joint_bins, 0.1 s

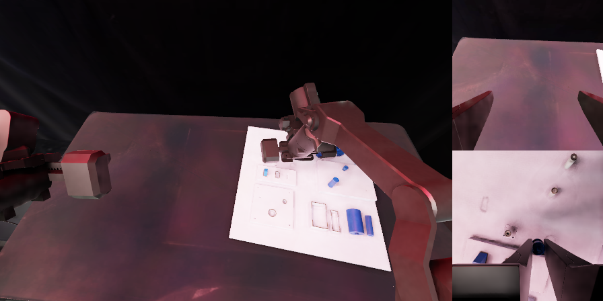R joints 9 128 108 -53 1 3, 494 -179 56, 28 3 -96, 10 -100 0, 9. L joints -1 69 73 -45 0 0, 348 246 273, 75 -2 -66, -1 -100 1, 86. Camera 185 -16 545, 56 4 -83, 3 -100 -3

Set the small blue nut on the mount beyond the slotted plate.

128 128 128 128 128 128 7 128 128 128 128 128 128 255
